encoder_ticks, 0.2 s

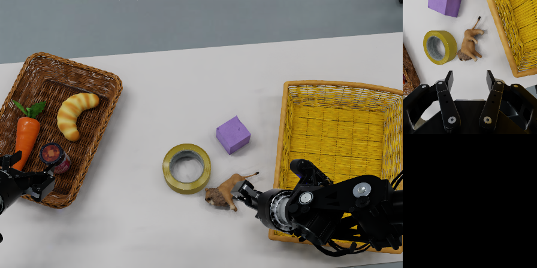R joints 95 -23 -22 109 21 -31 -23, 326 -56 139, 30 32 -90, -56 -71 -43, 62. L joints -42 69 -23 -84 -79 18 16, 439 375 162, 64 -30 -71, 43 90 1, 74. Camera 99 56 1167, 35 -2 -94, -7 -100 0
3127,1782,1795,3291,2287,1700,1791,62,1566,2837,1786,1096,1147,2248,2231,74

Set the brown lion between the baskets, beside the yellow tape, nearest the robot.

done
